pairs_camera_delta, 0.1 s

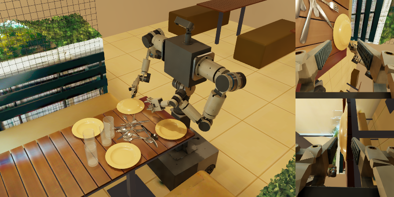R -132 -25 2302, -14 56 -82, 2 83 56, 27. L -4 49 1940, -53 6 85, -33 -93 -14, 48. Camera 1285, 0 -83 -56

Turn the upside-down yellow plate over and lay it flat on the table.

R: position x=-1 y=+10 z=-5 rotation rx=-6.0 ry=-5.8 rz=-1.8 grip=-1 | L: position x=+0 y=+0 z=+0 rotation rx=+0.1 ry=+0.0 rz=-0.1 grip=+1
